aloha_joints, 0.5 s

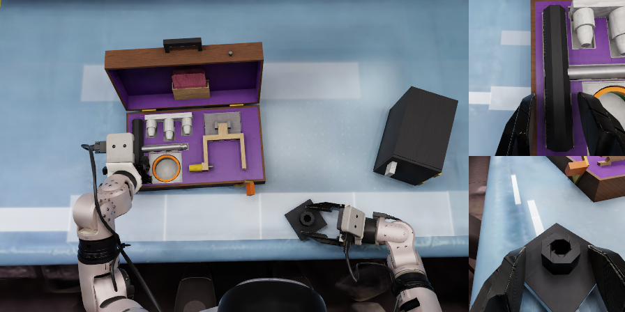R joints -9 -44 22 27 31 -28 69, 214 -121 21, 22 93 -31, 97 -24 -1, 49. L joints -28 38 11 -4 -62 79 29, 334 236 46, 58 -1 -81, 6 -100 5, 36. Camera 98 33 940, 27 0 -96, 0 -100 0
[-0.483, 0.659, 0.192, -0.066, -1.085, 1.376, 0.500, 0.43, -0.159, -0.766, 0.386, 0.468, 0.539, -0.490, 1.204, 0.59]

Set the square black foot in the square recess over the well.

[-0.433, 0.635, 0.384, -0.236, -1.729, 1.603, 1.095, 0.43, -0.075, -0.907, 0.287, 0.447, 0.679, -0.500, 1.316, 0.60]
